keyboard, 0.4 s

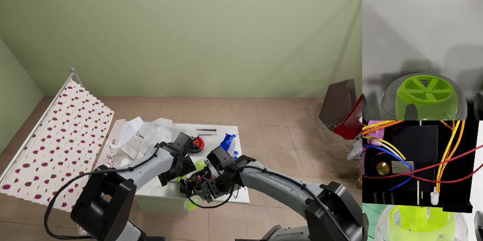R 125 748 274, -19 98 7, 90 15 41, 97. L -25 740 344, 8 98 19, 90 -15 40, 98. Camera 788, -1 76 65, 100 1 0

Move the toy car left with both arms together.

-
